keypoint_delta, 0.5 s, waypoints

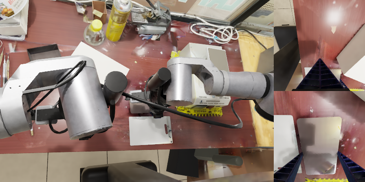R 249 694 166, 0 100 0, -9 0 100, 87. L 5 574 73, 0 100 0, -7 0 100, 0. Camera 717, 26 93 28, 96 -27 0

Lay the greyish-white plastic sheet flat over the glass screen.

R505487495501501485499500514 L544533492504500501503500501
